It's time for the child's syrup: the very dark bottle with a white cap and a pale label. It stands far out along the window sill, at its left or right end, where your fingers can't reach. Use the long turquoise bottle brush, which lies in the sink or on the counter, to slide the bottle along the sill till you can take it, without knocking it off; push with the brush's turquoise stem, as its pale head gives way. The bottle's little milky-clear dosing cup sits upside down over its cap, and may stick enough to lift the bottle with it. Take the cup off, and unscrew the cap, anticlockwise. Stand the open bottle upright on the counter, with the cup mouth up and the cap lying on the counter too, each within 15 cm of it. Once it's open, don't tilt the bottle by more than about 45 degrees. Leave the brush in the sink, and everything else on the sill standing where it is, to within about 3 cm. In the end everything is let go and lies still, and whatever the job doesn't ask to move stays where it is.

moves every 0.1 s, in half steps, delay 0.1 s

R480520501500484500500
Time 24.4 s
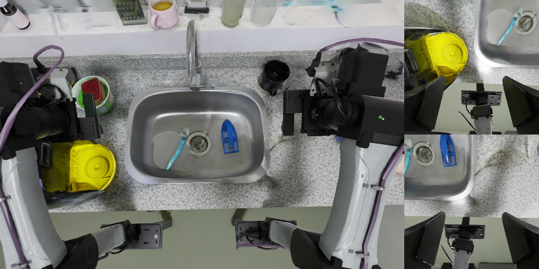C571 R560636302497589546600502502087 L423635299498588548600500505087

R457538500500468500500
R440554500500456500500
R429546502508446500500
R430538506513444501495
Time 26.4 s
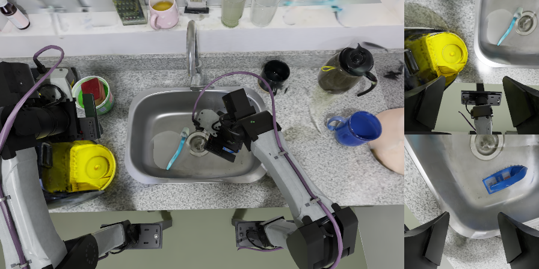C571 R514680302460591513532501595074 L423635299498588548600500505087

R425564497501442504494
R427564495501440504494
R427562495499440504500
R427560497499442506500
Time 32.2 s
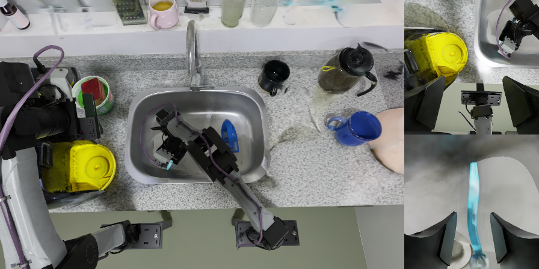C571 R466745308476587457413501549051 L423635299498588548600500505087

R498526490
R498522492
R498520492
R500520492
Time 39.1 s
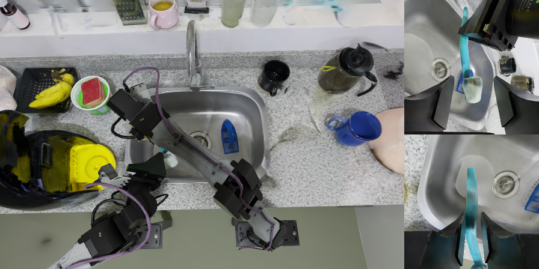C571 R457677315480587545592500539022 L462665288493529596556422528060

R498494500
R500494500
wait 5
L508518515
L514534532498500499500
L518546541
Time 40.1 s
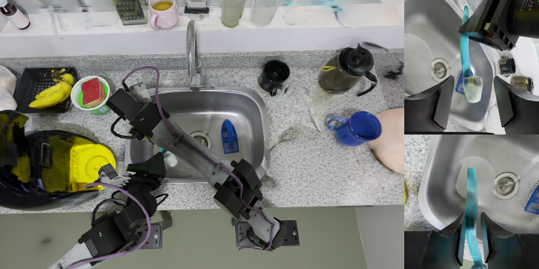C571 R456676316480587545592501539022 L462666289492529595556422528060

L526542541
L531524536501508496500
L529504526504508493500
L524500523504508493500
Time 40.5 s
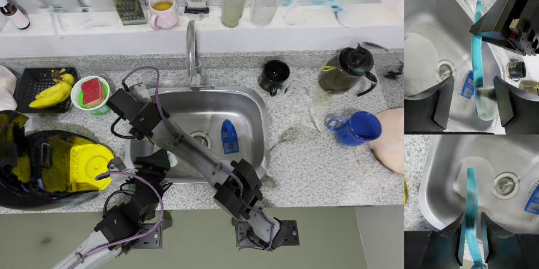C571 R456676316480587545592501540022 L463674294489532594556424532060

L519504520505508495500
L517510519501506498500
L516514517500506498500
L516510517501506498500
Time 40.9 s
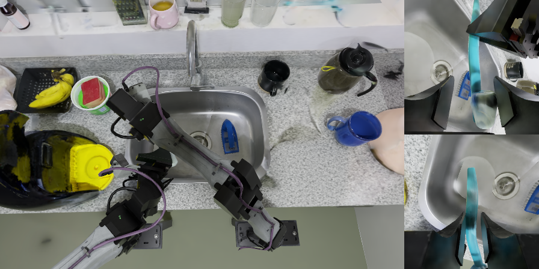C571 R456676316480587545592501540022 L465675296490531595555422531060

L514510515
L514510515
L513506511
L510500508
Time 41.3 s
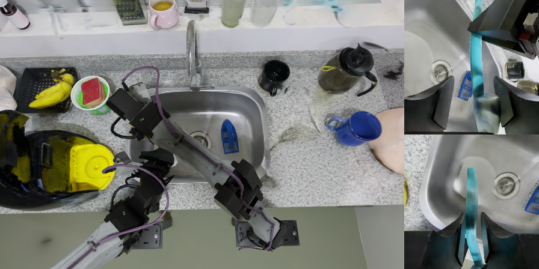C571 R456676316479587545592501540022 L466678299491531595555422531060

L509498504
L507502503
L507502503
L507504503
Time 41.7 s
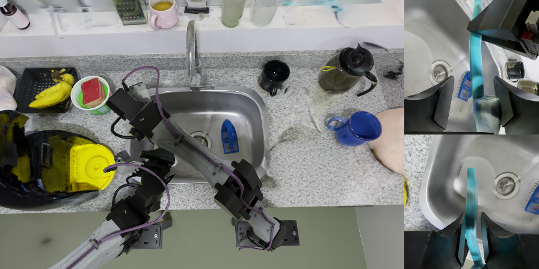C571 R456676316479587545592501540022 L466678299491531595555422531060

L505502503
hold
hold
hold
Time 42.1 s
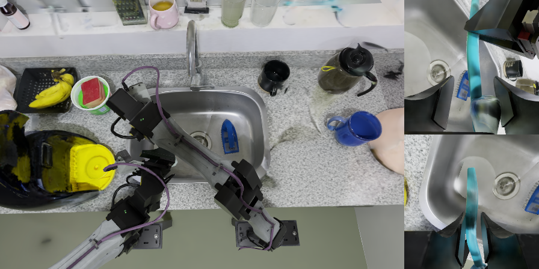C571 R456676316479587545592501540022 L467678299493530595555422529060

hold
hold
hold
L500502500498500500460
L500502498498500500460
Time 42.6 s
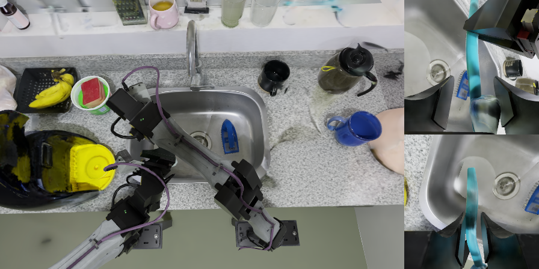C571 R456676316479587545592501540022 L467678299494530595555422529052

L500500500500500500460
L500500498500500500479
L498504499499498502483
L498504499499498502483
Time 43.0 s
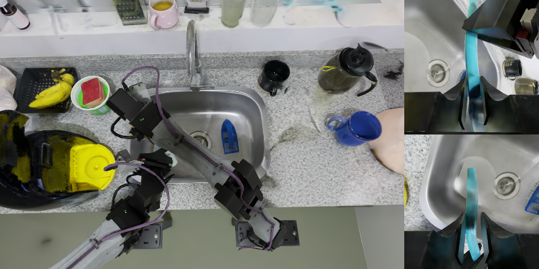C571 R456676316479587545592501540022 L467677300494530595555421528017

L498504499499498502483
R500502500500502500523 L498502499
R500502500500502500523 L496502499
R500502500500502500520 L496502499
L496500499
hold
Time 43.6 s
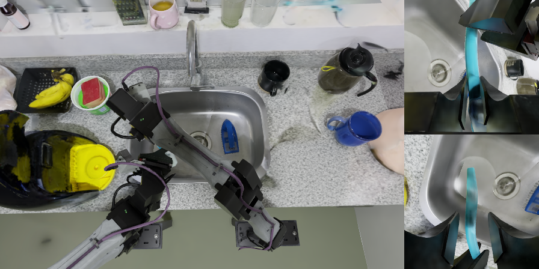C571 R456676316479587545592501540044 L467678299493531595556422530017

hold
L500496500
R504474501500500500508 L500496502
R507446504500500500508 L502496501
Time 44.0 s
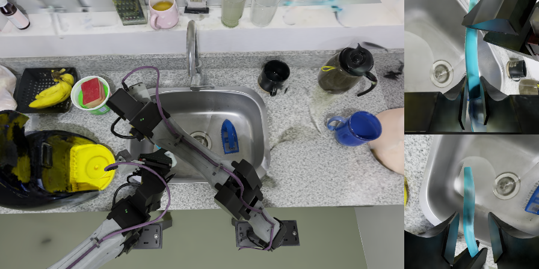C571 R456675316479587545592501540045 L467679299492532595556423531017

R515426503500502500511 L474494504496502511490
R522434497497500495507 L446490506493504524490
R552478484493502487506 L424486508490506537490
R573508479490506482500 L425486505488514544490
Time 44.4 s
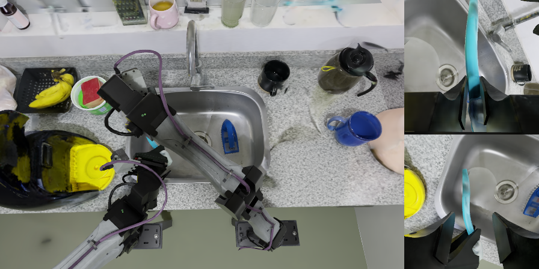C571 R455656317472581551591507540058 L460679300487532594559427534017

R591528475489508480500 L435488505482520547490
R593500478497508488500 L440486506483524549490
R590478483505510497500 L443480511483524549490
R584468491511510502500 L446478515485526549490
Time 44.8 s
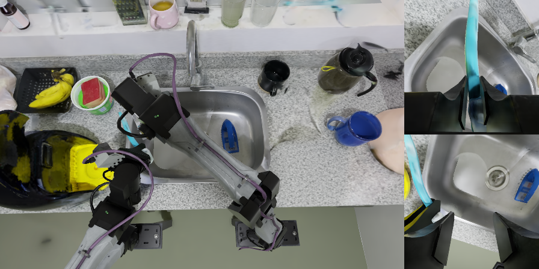C571 R468657311479586547593502537059 L445678301478537590573445540017

R578478500511508502506 L448472523487526548490
R575492505508508498506 L449468528487526550490
R576504511507506496505 L451468538487526550490
R577510513507506496500 L451466546487526550490
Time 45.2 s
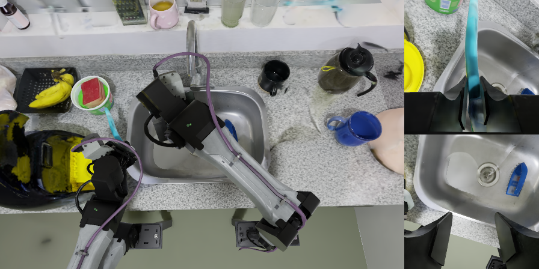C571 R481650309479583552595504531065 L432677303473540588585467541017

R579512514507504496500 L451458555491526551490
R578512517508504498500 L450448565496526552490
R575516521508502498500 L451438573500524553490
R573524522506500499500 L449428582505524554490
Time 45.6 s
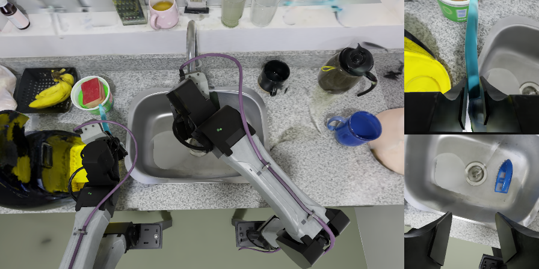C571 R496650309483581556597502526066 L422679308468547582592495539017

R571528524504498499500 L446426587505522554490
R570530525504498499500 L442428587505520554490
R568528525 L442428586505520554490
R567528523504496499500 L440428584505520556490
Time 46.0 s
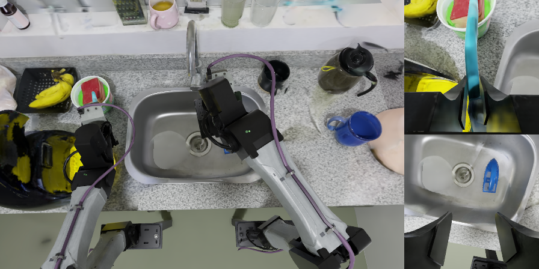C571 R510652312486580559598501521066 L413676317463545581593520531017

R567528523504494501500 L440428584503518557490
R569528523504494501500 L438428586503518557490
R570526525504494501500 L438428586503518557490
R568526525504494501500 L433426583504516559490
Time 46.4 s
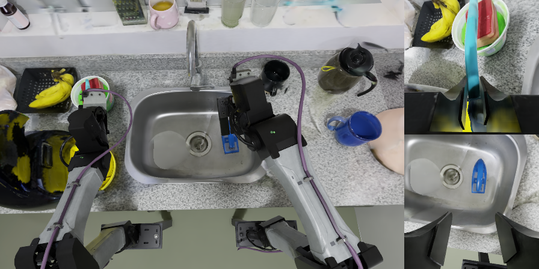C571 R524654314489578561599501517066 L404672327458541581587544522017

R568528525504492501500 L433426582502516559490
R567530523504492501500 L433426582502514559490
R539524519504490501500 L430426580502514559490
R511518514504488501500 L430428580502514561490
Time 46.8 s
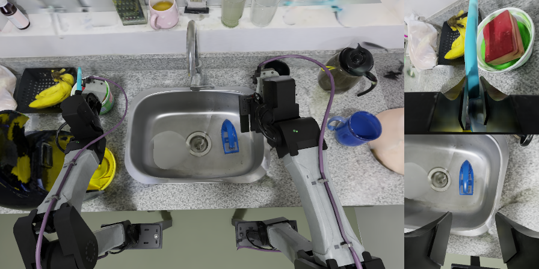C571 R538657317491577563599501513066 L395669336454536581574566513017

R490512511502488501500 L430430578502514561490
R488514509502488500500 L432428578500514562490
R489514507500490500500 L432426580500514562490
R489516507500492500500 L434424579500514562490
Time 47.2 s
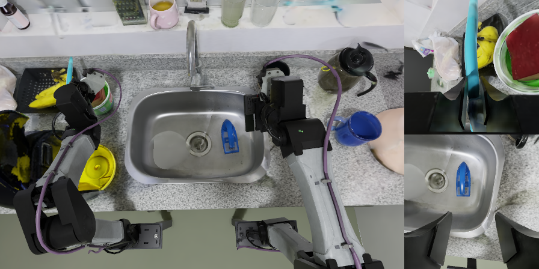C571 R540657318490576564599501514066 L384666346449529581555583505017

R491514504498494500500 L439428574501516557490
R493512504 L446434566502514553490
R495508503 L456440558505514546490
R497508503 L474446545508514533490
